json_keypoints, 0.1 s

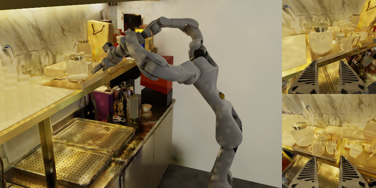R 589 -138 650, 78 21 -59, 25 -97 -1, 82. L 592 131 609, 73 -34 -59, -43 -90 0, 79. Base. Camera -171 1652 1069, 29 -90 -34, -95 -30 0
{"right": {"points": [495.2, -162.8, 720.9, 575.8, -88.3, 650.4, 601.8, -187.2, 649.7]}, "left": {"points": [504.2, 172.2, 680.0, 571.0, 86.3, 609.4, 613.1, 175.5, 609.6]}, "base": [0.0, 0.0, 0.000]}

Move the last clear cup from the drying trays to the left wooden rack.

{"done": true}
